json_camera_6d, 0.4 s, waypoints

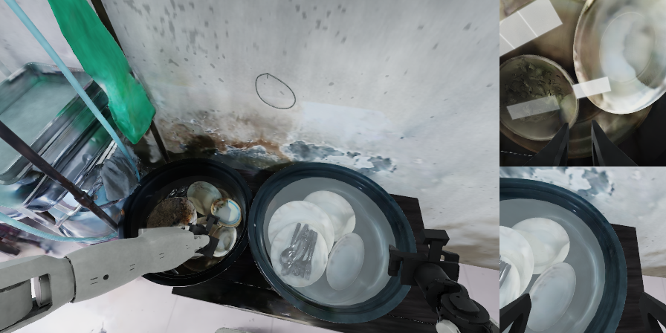R 403 209 615, 21 -27 94, 98 1 -21, 89. L -165 300 927, -2 42 91, 93 33 -14, 19. Base. Head 8 55. Camera 1723, 0 -58 -82
{"right": {"position": [0.403, 0.209, 0.615], "rotation": [-0.047, -0.964, -0.261, 0.977, 0.010, -0.213], "gripper": 0.089}, "left": {"position": [-0.165, 0.300, 0.927], "rotation": [0.355, -0.846, 0.399, 0.935, 0.328, -0.136], "gripper": 0.019}, "base": [0.000, 0.000, 0.000], "head": [0.142, 0.965]}

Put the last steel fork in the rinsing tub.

{"right": {"position": [0.403, 0.209, 0.616], "rotation": [-0.041, -0.966, -0.256, 0.977, 0.015, -0.213], "gripper": 0.089}, "left": {"position": [-0.191, 0.266, 0.890], "rotation": [0.364, -0.844, 0.394, 0.931, 0.314, -0.186], "gripper": 0.020}, "base": [0.000, 0.000, 0.000], "head": [0.142, 0.966]}
